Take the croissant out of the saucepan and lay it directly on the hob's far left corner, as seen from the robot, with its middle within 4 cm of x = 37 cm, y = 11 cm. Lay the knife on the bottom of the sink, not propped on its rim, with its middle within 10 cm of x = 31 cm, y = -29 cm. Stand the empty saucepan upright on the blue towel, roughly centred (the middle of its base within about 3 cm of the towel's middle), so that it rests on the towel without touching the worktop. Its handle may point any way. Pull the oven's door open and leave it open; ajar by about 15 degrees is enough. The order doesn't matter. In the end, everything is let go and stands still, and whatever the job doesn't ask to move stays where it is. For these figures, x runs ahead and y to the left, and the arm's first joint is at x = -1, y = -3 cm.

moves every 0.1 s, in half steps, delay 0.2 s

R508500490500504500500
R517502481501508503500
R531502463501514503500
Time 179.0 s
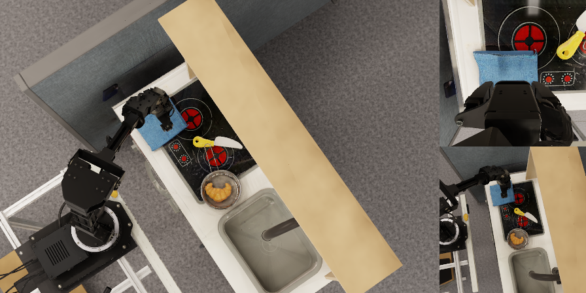C581 R466899333505600498446504584056

R545502445502522501500
R541502450502520501500
R540502452503520503495
R544504447503522503495
R546504443503524503500
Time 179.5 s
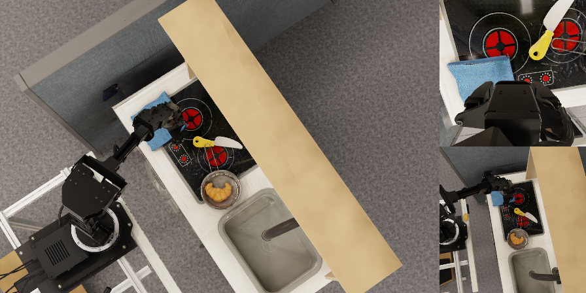C581 R474899323505600498458504591055

R544502442504524502500
R546502443504526502500
R544504442503524503500
R544504442503524503494
R546504441503526503494
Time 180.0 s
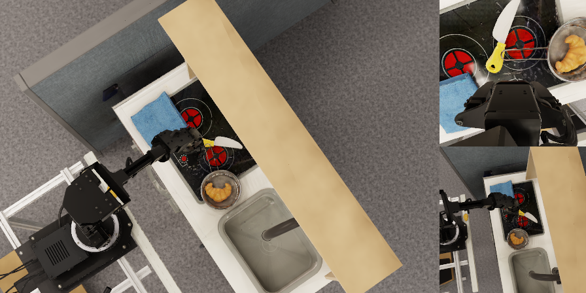C581 R485899309504600498476503597052

R545506445503524503500
R527504468504514502500
R520506474503512503500
R524504473504514502500
R528504470504514502500
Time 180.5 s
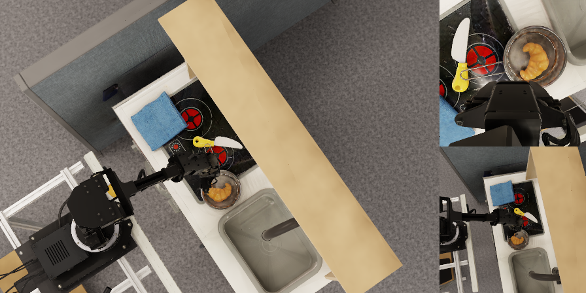C581 R493900296503600498492503600046

R523504475503510503500
R519504480503510503500
R515504485503508503500
R510504491504506502500
R510502491504504502500
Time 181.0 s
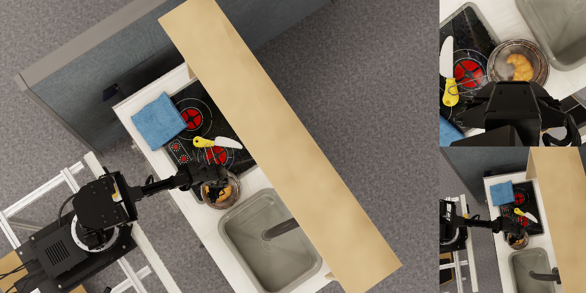C581 R498900290503600498501502600046

R511502489503506503500
R512504488503508503500
R512504488503506503500
R508504492
R503504497
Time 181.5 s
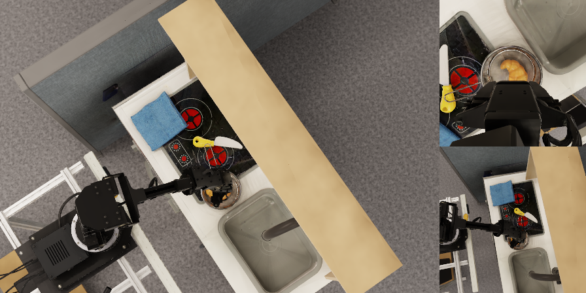C581 R500900288503600499505501600046

R503502499
hold
hold
hold
hold
hold
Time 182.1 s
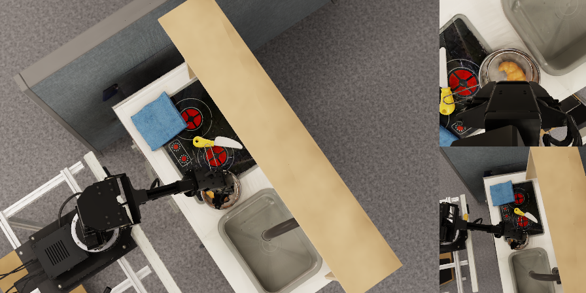C581 R501900287502600499506501600046

hold
hold
R500508500
R500514500
R500528500
R498542499
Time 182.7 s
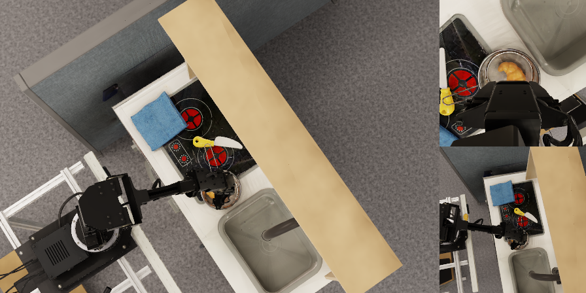C581 R501901287501600499506500600046

R498542499
R498538499
R496528500
R494518500
R496508498500500500460
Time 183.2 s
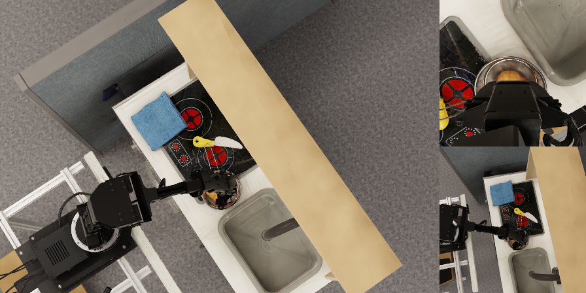C581 R503908288503600500506500600046

R496506498500500500460
R496506500500500500460
R496506500500500500460
R496506500500500500460
R496492498
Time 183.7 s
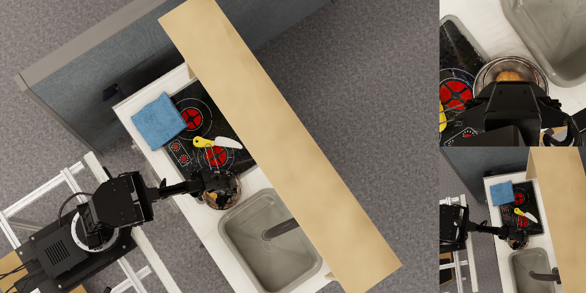C581 R503909288503600500506500600041

R498480499
R497454501
R498434499
R504438500
R504456500
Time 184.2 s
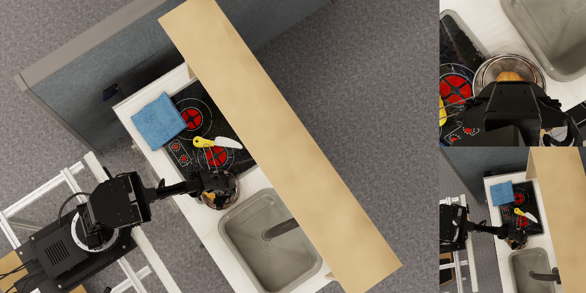C581 R501908287500600500506500600041

R506472500
R506484500
R504488500
R504488500
R504490500
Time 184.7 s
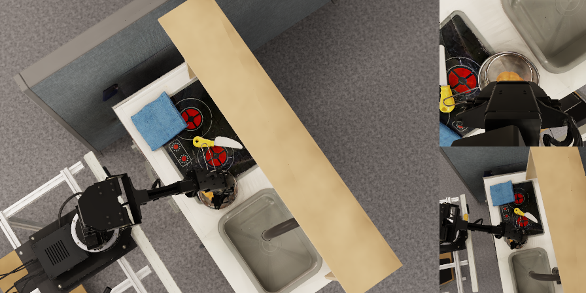C581 R500901287499600500506500600041

R506490500
R504492500
R501496498
hold
hold
hold
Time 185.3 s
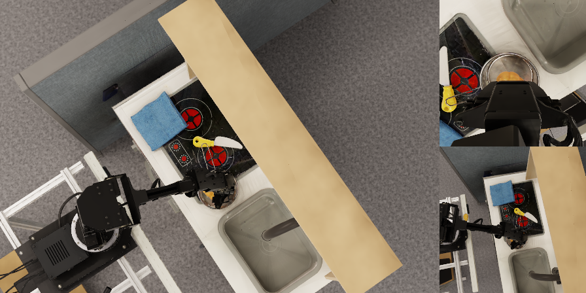C581 R501899287501600500506500600041

R497500516500498500490
R495500533500494500490
R490500554500488500490
R484502574500484500490
R482502579499482502490
R488502549499486502490
R489506547497488501490
R486506564497486501490
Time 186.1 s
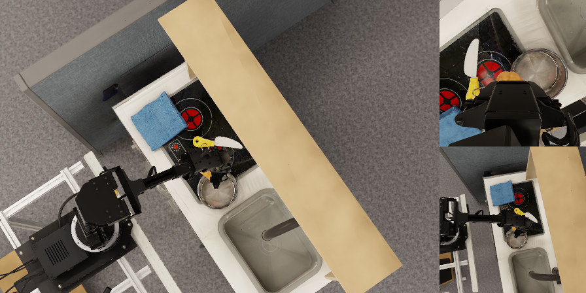C581 R499897300502600502497498600041

R483506577497480501490
R484508554497486501490
R486508553498486499490
R486506564498484499490
R482506575497482501490
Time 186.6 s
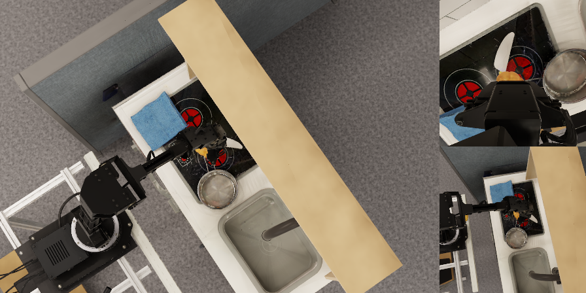C581 R497897314502600502488498599041

R484506554497486501490
R486510553497486501490
R484510565497484501490
R481512577498482499490
R483512549497486501490
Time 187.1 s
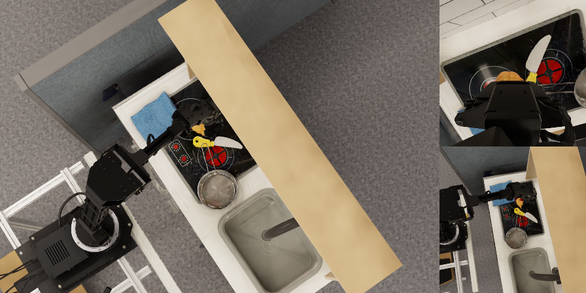C581 R494897329502600502477498597041

R488524538497488501490
R491534537497486501490
R486538538497486501490
R487530531498488499490
R491528520498490499478
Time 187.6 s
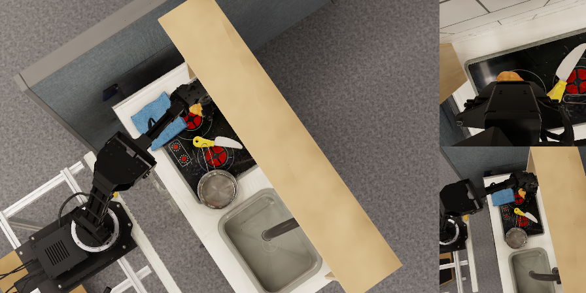C581 R492901341501600502468498595032

R495528513498492499500
R496528509498494499500
R500500500500500500500
R500500500
R499504502
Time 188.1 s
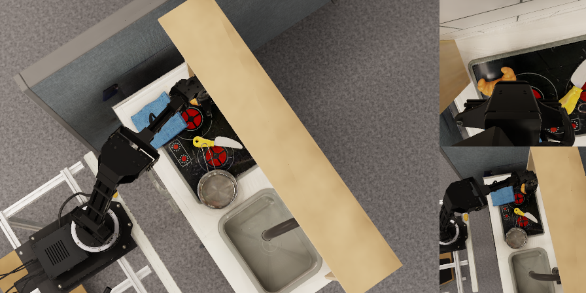C581 R491906344500600501464499593000

R497506501
R497502503500504500514
R492498503498508499508
R490494502498518499510
R490490504498528499505
R489492506498532499509
R489496506498534499506
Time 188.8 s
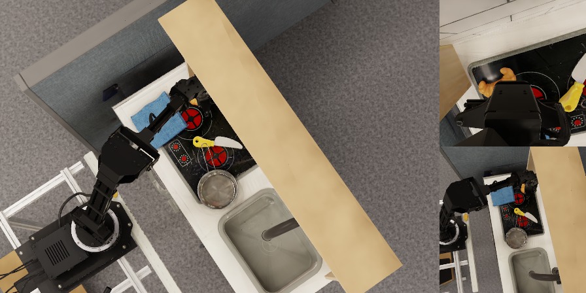C581 R490905344500600501475499597012

R491498507499534497507
R491496507499534497505
R491498507500532500507
R491498507500532500505
R491498507498536499507
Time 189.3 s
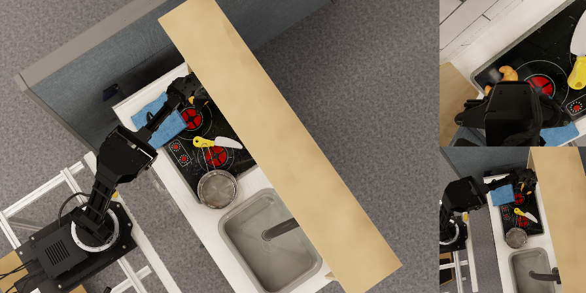C581 R489905345500600500505500600023

R491498507498534499505
R491500507498532499507
R491500507498534499505
R491498507499534497507
R491500507501534498505
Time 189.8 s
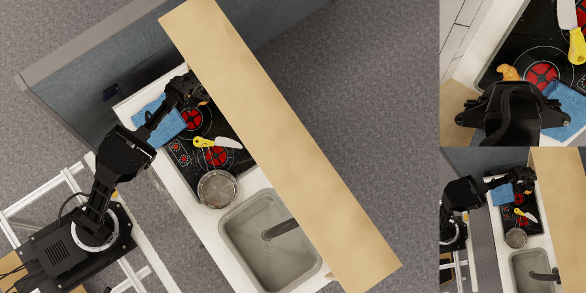C581 R488904346500600500541500591035

R491500507500534500507
R491500507498534499505
R489500506498532499506
R489500506500530500500
R493500506500520500500
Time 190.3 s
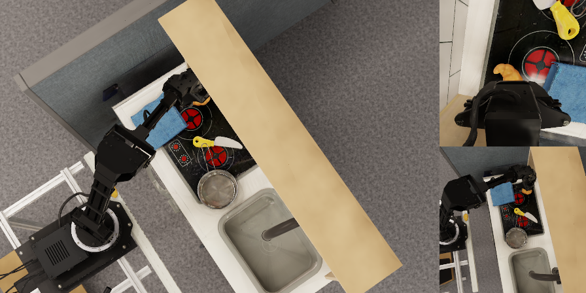C581 R486904347500600500569500572045

R492500503498512499500
R492500503
R495500502
R497500503
R495500502
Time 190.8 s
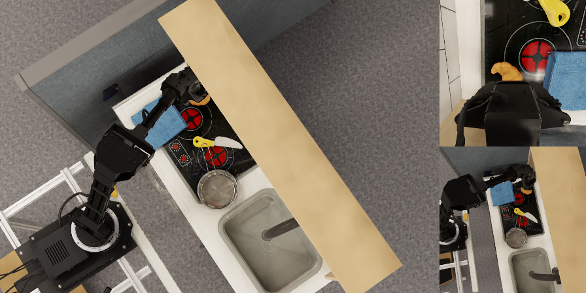C581 R486904347500600500579499561048

hold
hold
hold
hold
R503502499500494500500
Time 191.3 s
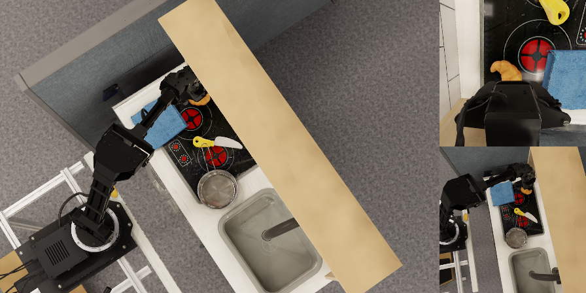C581 R485904348501600500579499562048

R503504497500488500500
R506512496500478500500
R507522494500472500500
R507534494500482500500
R506540496500492500500
R502532496
R502524494
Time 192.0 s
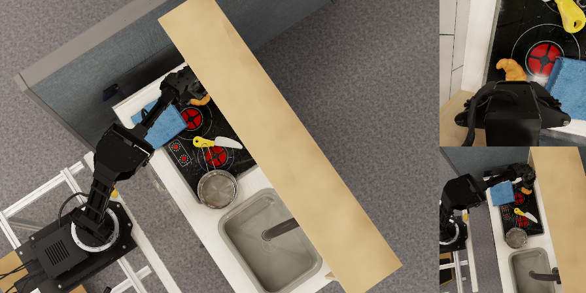C581 R486906349502600502567497574048

R502520496
R500516496499498502460
R502512494499498502460
R502508496500500500467
R500508496500500500475
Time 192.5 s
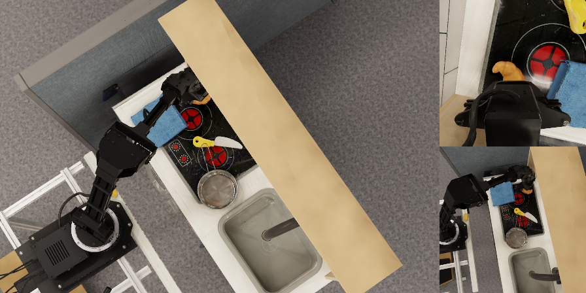C581 R486909349502600502566497575030

R502508496499500502476
R502510496499500502477
R500508496500500500477
R502500496
R502494496
R501482498
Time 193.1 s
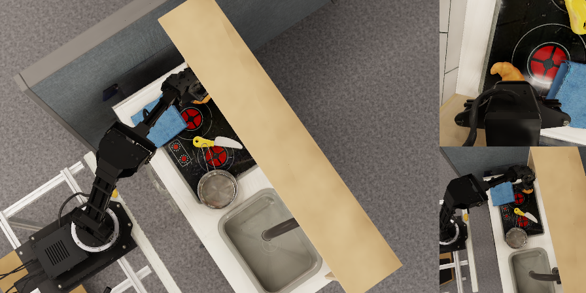C581 R486909349502600502566497575025

R501474498
R501472498
R502476501500500500486
R500486500
R503490499
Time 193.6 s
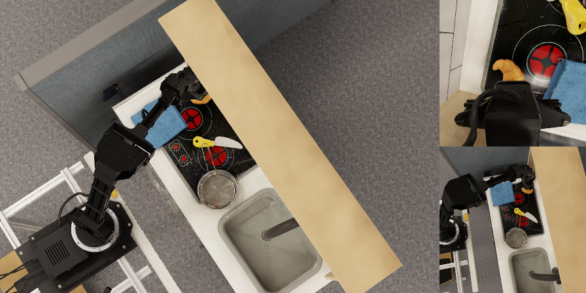C581 R486906349502600502566497575000

R503492499
R502492501
R504490502
R504492502
R502494501
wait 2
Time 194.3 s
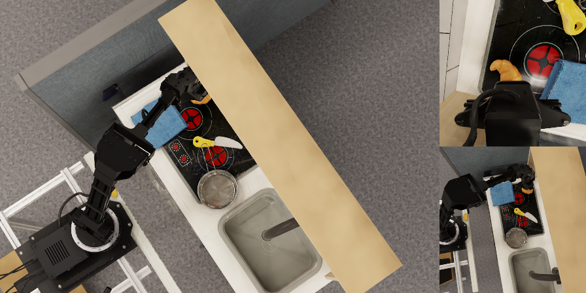C581 R485906348501600501566498575000

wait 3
R505500498500494500520
R512500498500486500520
R509500499500492500514
R506498502502498501532
R501498503500500500530
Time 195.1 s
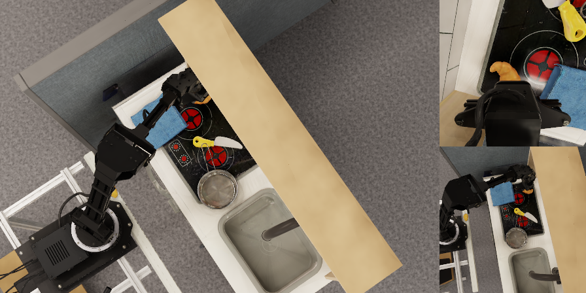C581 R486906347501600500561499579019

R501498503500500500517
hold
hold
hold
hold
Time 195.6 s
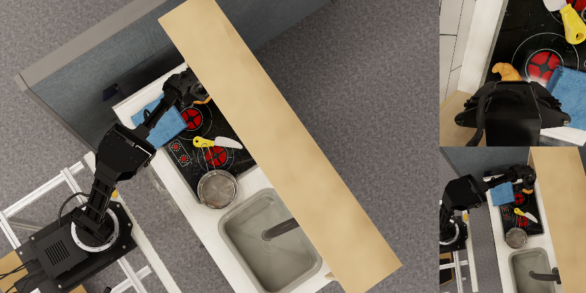C581 R487905347501600501561499580050

R500508500
R499514502
R502516501
R500516500
R499516502
R500518500
R500516500
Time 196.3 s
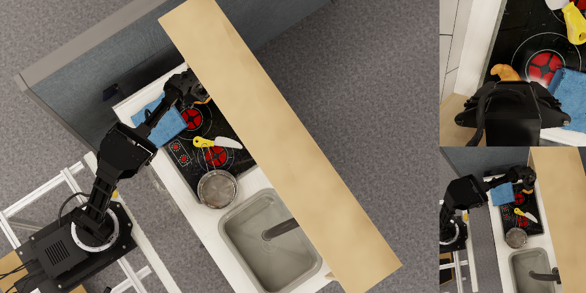C581 R487908347500600500561500580050

R500516500
R500518500
R500518500
R500516500
R500516500
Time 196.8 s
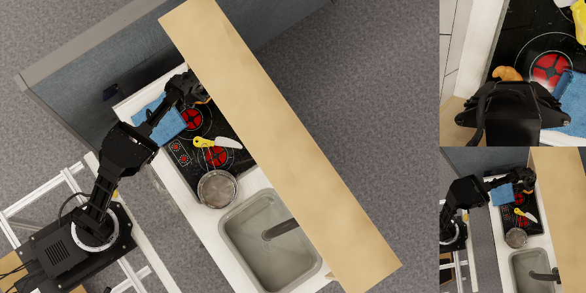C581 R488911348501600501560499580050

R498518499
R499516497
R500500500
R500500500
R501504498
R498504499
R499502497500500500490
R499500497500500500490
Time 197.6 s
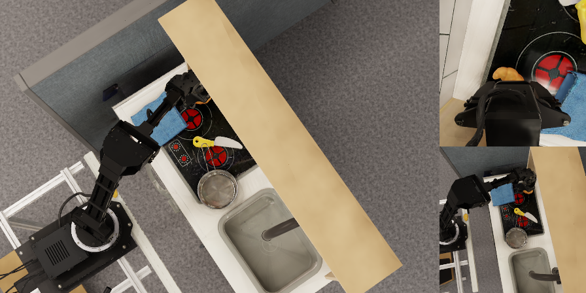C581 R488912349502600501560498580050

R498500499500500500460
R498500499500500500460
R498500499500500500469
R498500499500500500469
R498500499500500500470
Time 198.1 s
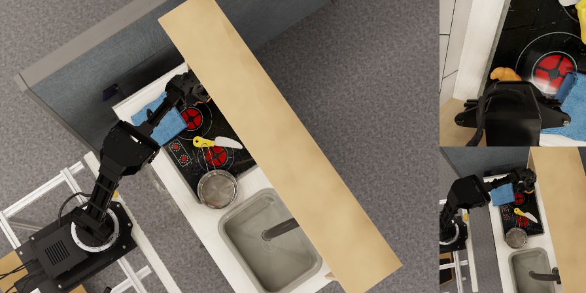C581 R488912349502600501560498580032

R498494499
R499490497
R502478496
R500470496
R500472496
R501474498
R501484498
R502490501
R502492501
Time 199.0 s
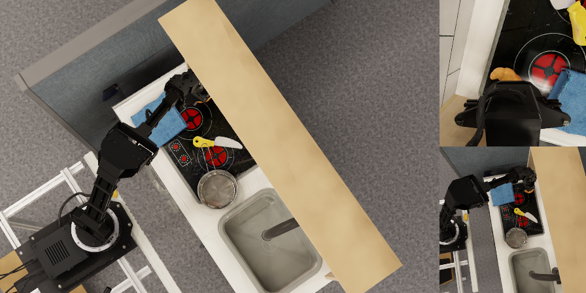C581 R488909348501600501561498579031

R502492501
R500494500
R501494498
R502494501
R500496500
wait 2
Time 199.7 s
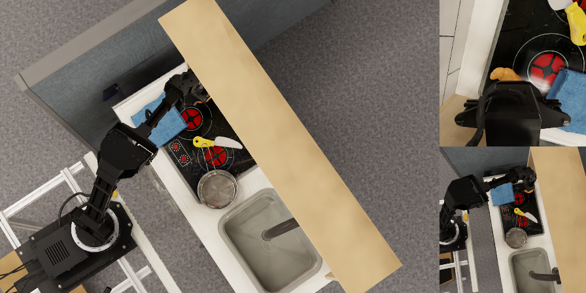C581 R488908348501600501561499579031

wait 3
R503500497
R503500493503500499490
R504508486
R507514483
R505514487
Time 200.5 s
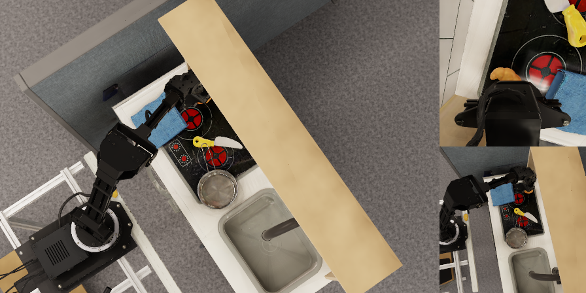C581 R488908346501600501561499579031

R503514493
R500516496
R499518497
R500518496
R501516498
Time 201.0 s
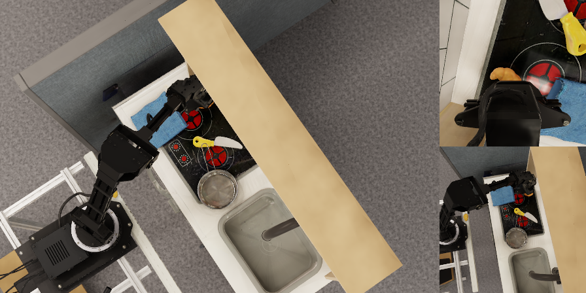C581 R489910344502600501561498579031

R501514498
R498514499499500502516
R497512497497500501516
R499508497498500499513
R498508499
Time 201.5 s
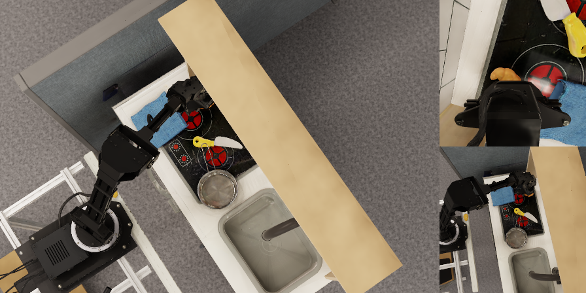C581 R489911344503600502561497579038

R496508498
R496508498
R498506499
hold
hold
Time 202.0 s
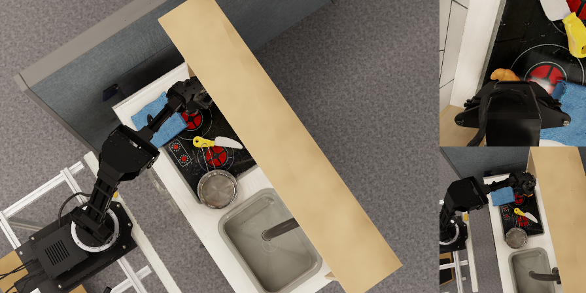C581 R489911344502600502561497579046

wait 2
R500486500
R500470500
R505442489
R509422480
R522436459503502499500
R531466442503504499500
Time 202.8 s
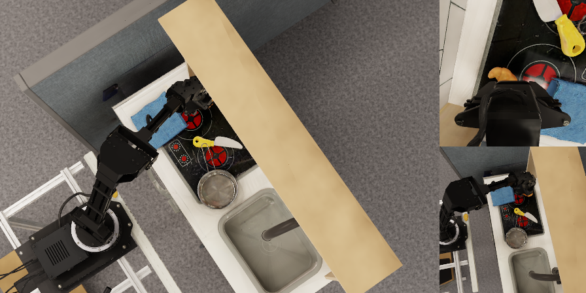C581 R489907343501600500561499579046

R527482440
R526488439500506500495
R526492437503504499495
R531496433503506499500
R524494454
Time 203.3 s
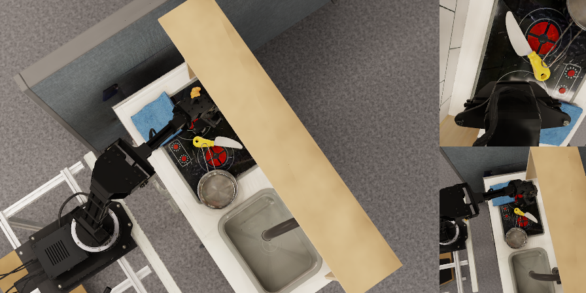C581 R495901329501600500562500579043

R522494457
R526496444
R529496432503506499500
R522496453503508499500
R517496464
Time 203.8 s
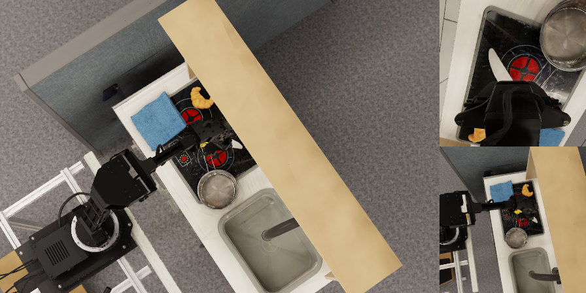C581 R500902316501600499562500578042

R516496463
R516496461
R516494468503506499500
R512494477
R510496481
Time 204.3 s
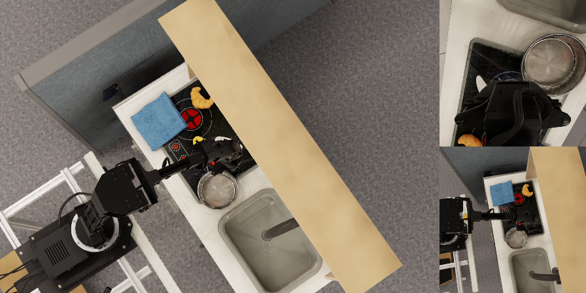C581 R506902304501600499564500577042

R507494490
R504494491503502499495
R507496490503502499495
R507494488
R508494486
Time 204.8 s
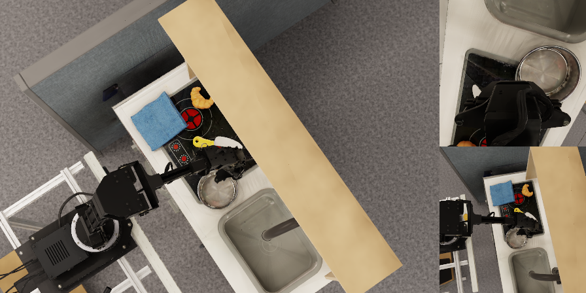C581 R507902300501600499565500576038

R507496488
R505496493
R503494499
R502494501
R502494501
